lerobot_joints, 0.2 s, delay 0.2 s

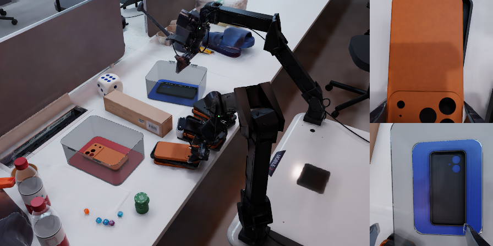R joints 13 131 136 -71 -5 3, 516 -161 155, 34 19 -92, 23 -97 -12, 88. L joints -43 94 55 -36 -30 -62, 290 141 46, 47 20 -86, 39 -92 0, 75. Camera -120 866 853, 40 -66 -63, -85 -52 0
{"right_j1.pos": 13.4, "right_j2.pos": 130.9, "right_j3.pos": 135.9, "right_j4.pos": -71.0, "right_j5.pos": -5.0, "right_j6.pos": 2.8, "right_grip.pos": 99, "left_j1.pos": -43.4, "left_j2.pos": 93.6, "left_j3.pos": 55.3, "left_j4.pos": -36.4, "left_j5.pos": -30.0, "left_j6.pos": -62.4, "left_grip.pos": 84}

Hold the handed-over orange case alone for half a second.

{"right_j1.pos": 15.6, "right_j2.pos": 126.2, "right_j3.pos": 130.6, "right_j4.pos": -72.1, "right_j5.pos": -14.4, "right_j6.pos": 10.9, "right_grip.pos": 100, "left_j1.pos": -41.6, "left_j2.pos": 86.3, "left_j3.pos": 58.8, "left_j4.pos": -37.5, "left_j5.pos": -22.4, "left_j6.pos": -57.6, "left_grip.pos": 69}
